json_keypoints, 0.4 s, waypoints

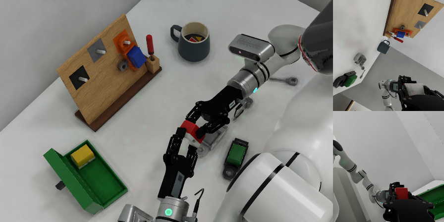R 225 86 213, 5 100 7, 90 -1 -44, 33. L 221 116 206, 40 -91 8, 42 27 86, 50. Camera -31 463 1079, 33 -37 -87, -75 -66 0
{"right": {"points": [219.0, -33.2, 205.3, 200.7, 86.7, 224.9, 248.4, 86.1, 201.9]}, "left": {"points": [171.9, 225.3, 196.1, 235.4, 125.5, 236.7, 205.6, 106.6, 175.9]}}

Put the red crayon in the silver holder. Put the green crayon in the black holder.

{"right": {"points": [218.8, -32.6, 205.5, 205.6, 87.2, 222.6, 243.0, 86.8, 204.6]}, "left": {"points": [171.8, 225.0, 197.2, 237.3, 126.7, 242.7, 203.1, 104.7, 173.0]}}
